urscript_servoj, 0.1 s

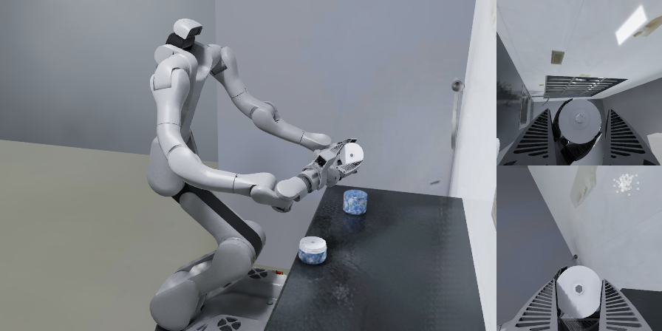R joints -57 -33 -8 -77 55 -18 61, 472 -98 282, 47 87 16, 81 -36 -46, 78. L joints 42 7 6 -45 -72 62 -53, 478 -59 267, 42 -84 35, -11 33 94, 100. Base. Camera 659 -1848 874, -28 90 -34, 95 30 0
servoj([-1.0015, -0.5704, -0.1433, -1.3481, 0.9578, -0.3077, 1.0620]) # right
rq_move(89) # right
servoj([0.7268, 0.1296, 0.1056, -0.7797, -1.2483, 1.0781, -0.9281]) # left
rq_move(42) # left
set_base([0.000, 0.000, 0.0000])

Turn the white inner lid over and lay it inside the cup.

rq_move(99) # right
servoj([0.7278, 0.1345, 0.1234, -0.7863, -1.2786, 1.0734, -0.9117]) # left
rq_move(39) # left
set_base([0.000, 0.000, -0.0003])
